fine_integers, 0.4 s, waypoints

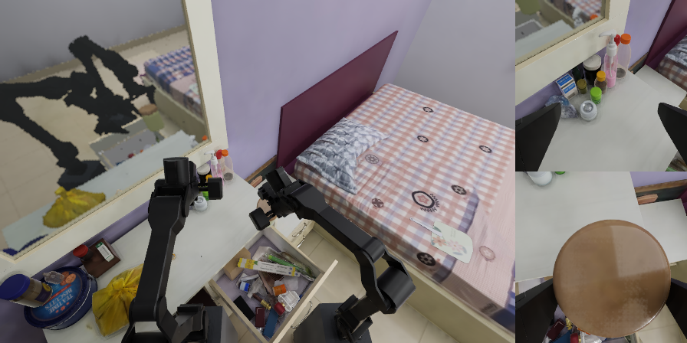R 323 -4 180, 40 29 -87, 57 -82 -1, 80. L 358 233 289, 77 1 -64, 2 -100 0, 86. Camera -97 46 885, 64 -1 -77, -2 -100 0
32298,-419,17956,-27537,-8629,-7198,7953,35767,23311,28861,-28328,-181,-13332,8600

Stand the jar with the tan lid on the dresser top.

39555,2166,15066,-28492,-8280,-5748,6888,35767,23312,28863,-28313,-183,-13339,8600
